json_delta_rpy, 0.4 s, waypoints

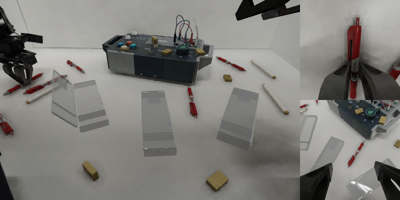R 212 -163 255, 60 41 -69, 49 -87 -9, 68. L 414 426 13, 1 0 -100, -35 -93 0, 9. Camera -104 13 312, 81 0 -59, -1 -100 0

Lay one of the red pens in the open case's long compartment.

{"left": {"position": {"x": -1.6, "y": -2.2, "z": 17.8}, "rotation": {"roll": 0.0, "pitch": 0.1, "yaw": 0.2}, "grip": 0.00}}
